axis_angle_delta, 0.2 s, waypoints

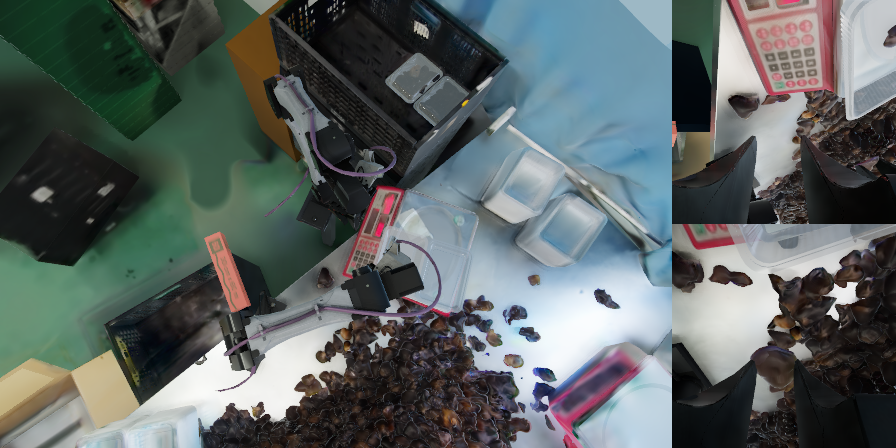R 230 -29 198, 9 13 -99, 98 -20 6, 28. L 119 140 195, 41 -8 -91, 89 -16 42, 32. Camera 168 -67 1058, -9 21 -97, 91 41 0

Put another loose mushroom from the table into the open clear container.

right position: 0.4 3.8 -0.7; rotation: 0.73 0.65 -0.21 2.1; gripper: 2.5
left position: 0.0 0.0 0.0; rotation: -0.82 -0.27 0.50 0.1; gripper: 3.2
